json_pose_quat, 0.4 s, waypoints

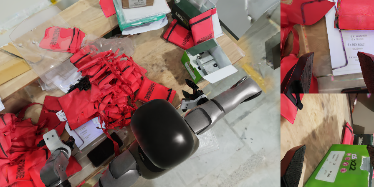R 150 -253 79, 93 2 -38, 37 -23 90, 69. L 210 323 110, 50 0 -87, 1 -100 0, 50. Camera 24 53 876, 25 -13 -96, -52 -86 -2
{"right": {"position": [0.150, -0.253, 0.079], "rotation": [0.340, 0.646, 0.520, 0.442], "gripper": 0.069}, "left": {"position": [0.210, 0.323, 0.110], "rotation": [0.001, 0.967, 0.003, 0.256], "gripper": 0.050}}

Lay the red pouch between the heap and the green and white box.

{"right": {"position": [0.108, -0.201, 0.054], "rotation": [0.308, 0.438, 0.677, 0.506], "gripper": 0.070}, "left": {"rotation": [0.002, 0.967, 0.003, 0.256]}}
